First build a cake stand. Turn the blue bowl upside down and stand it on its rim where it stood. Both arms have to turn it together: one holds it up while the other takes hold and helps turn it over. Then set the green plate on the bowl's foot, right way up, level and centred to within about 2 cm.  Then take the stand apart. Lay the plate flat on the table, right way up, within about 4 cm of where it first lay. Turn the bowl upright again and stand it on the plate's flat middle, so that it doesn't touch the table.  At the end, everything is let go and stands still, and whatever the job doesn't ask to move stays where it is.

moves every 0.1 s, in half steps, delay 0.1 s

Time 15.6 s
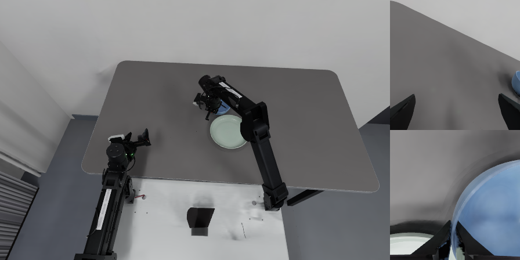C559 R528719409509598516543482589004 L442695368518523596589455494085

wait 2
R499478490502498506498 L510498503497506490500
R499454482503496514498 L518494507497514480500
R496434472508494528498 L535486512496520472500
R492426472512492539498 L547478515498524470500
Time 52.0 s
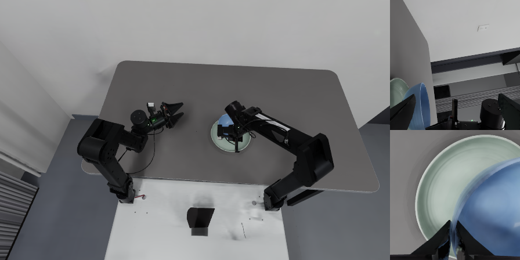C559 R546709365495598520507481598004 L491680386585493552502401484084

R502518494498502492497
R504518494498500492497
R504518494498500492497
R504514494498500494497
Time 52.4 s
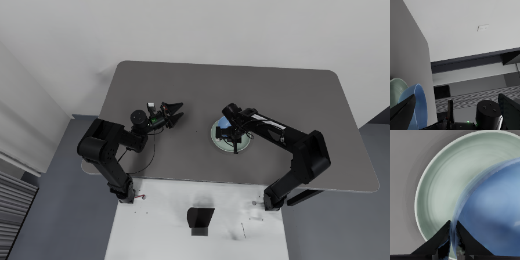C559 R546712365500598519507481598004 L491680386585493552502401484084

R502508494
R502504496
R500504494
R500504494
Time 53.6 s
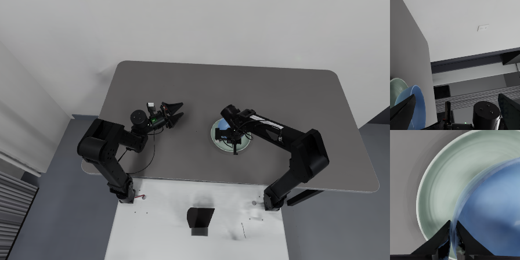C559 R546714364502598518506482598004 L491680386585493552502401484084

R502528496506500498497
R498516508
R497506510504500502528
R498502506502500500528
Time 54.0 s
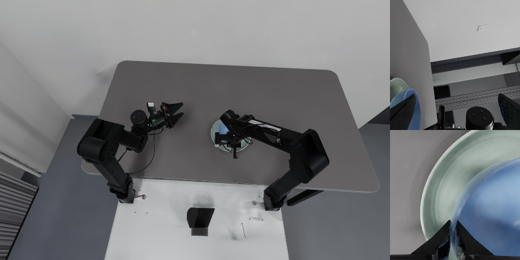C559 R547718363503598520506480598007 L491680386585493552502401484084

R500502502500500500520
hold
hold
hold
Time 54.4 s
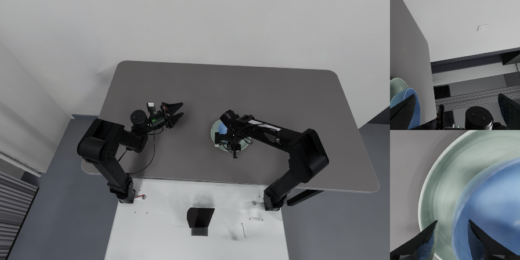C559 R547718363504598521506479598030 L491680386585493552502401484084

hold
R500480494
R497460488
R496434472
R497420458
R500420440498502498538
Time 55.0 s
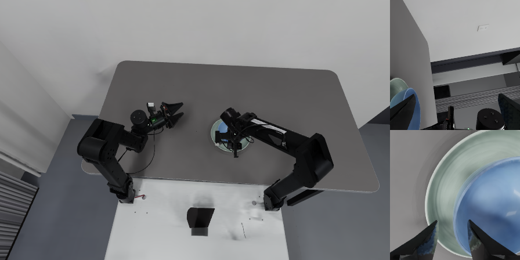C559 R546710361503598521505478597030 L491680386585493552502401484084

R500426432498502498538
R501458454498502498525
R505484480498504498506
R504498496
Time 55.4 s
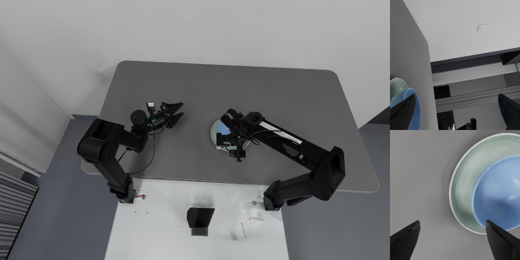C559 R546698352503598521505478598067 L491680386585493552502401484084

hold
hold
hold
hold
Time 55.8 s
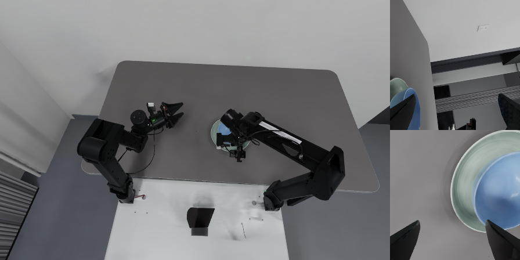C559 R546698351504598521506479598067 L491680386585493552502401484084

hold
hold
hold
hold
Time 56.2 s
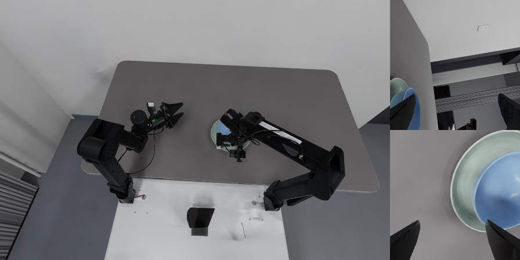C559 R546698351504598521506479598067 L491680386585493552502401484084

hold
hold
hold
hold
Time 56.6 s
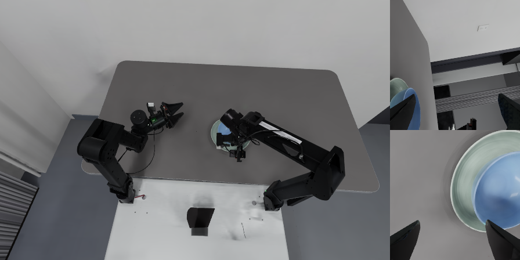C559 R546698351504598521506479598067 L491680386585493552502401484084

hold
hold
hold
hold
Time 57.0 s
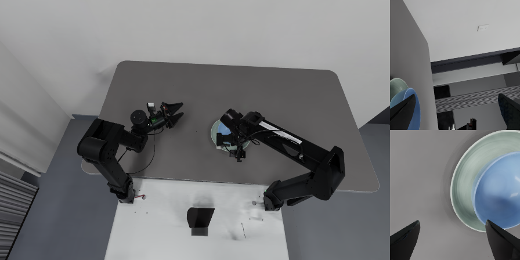C559 R546698351504598521506479598067 L491680386585493552502401484084

done
